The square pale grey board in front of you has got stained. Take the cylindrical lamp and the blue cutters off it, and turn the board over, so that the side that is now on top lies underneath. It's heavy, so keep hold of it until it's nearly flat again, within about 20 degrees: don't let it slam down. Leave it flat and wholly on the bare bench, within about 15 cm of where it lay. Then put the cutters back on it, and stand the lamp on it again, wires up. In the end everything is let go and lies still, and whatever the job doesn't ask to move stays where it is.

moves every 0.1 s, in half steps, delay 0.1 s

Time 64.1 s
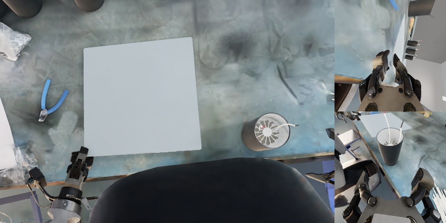C581 R590723257418541541545500590120e635618229 L442747261513544589516411542010e385660183

Re503500491 L504514499e509512489
Re503500491 L503512497501500496492
L503510497500500494492
L503512497
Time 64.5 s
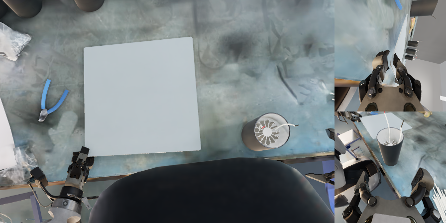C581 R590723257418541540544500590120e635618228 L442749261514545588513411543010e386661182

L503512497501500496491
L503508497
L503502497
L503500497
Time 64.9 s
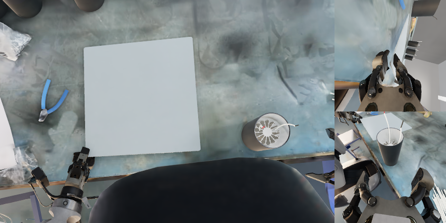C581 R590723257418541541545500590120e635618228 L442751261514545588513411543010e387662182

L503498497
L503498497
L503500497
L503500497
